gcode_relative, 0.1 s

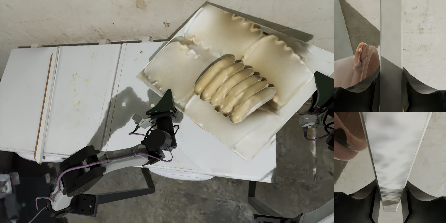R 469 -472 219, 70 71 2, -3 0 100, 28. L 424 -1 217, 97 25 3, -3 0 100, 28. Camera 147 -196 928, 28 26 -93, 8 -97 -24

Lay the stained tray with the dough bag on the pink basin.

T1 G91 G1 X-0.2 Y-0.4 Z-5.2 A0.0 B0.4 C0.2 S0.0
T2 G91 G1 X-0.1 Y-0.3 Z-5.6 A0.0 B0.3 C0.0 S0.0
